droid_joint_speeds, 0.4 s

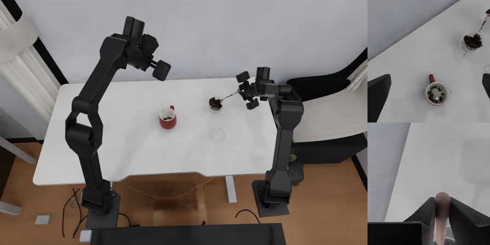R joints -7 139 89 -3 -22 61, 564 -306 112, 60 30 -74, -64 -38 -67, 9. L joints -21 110 117 -59 11 13, 450 103 417, 49 -38 -78, -61 -80 0, 86. Camera -170 22 1032, 51 -3 -86, -4 -100 1

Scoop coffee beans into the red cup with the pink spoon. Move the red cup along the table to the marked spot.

[-0.01, -0.07, -0.12, 0.06, 0.00, 0.15, 1.00, 0.00, 0.00, 0.00, 0.00, 0.00, 0.00, 0.00]
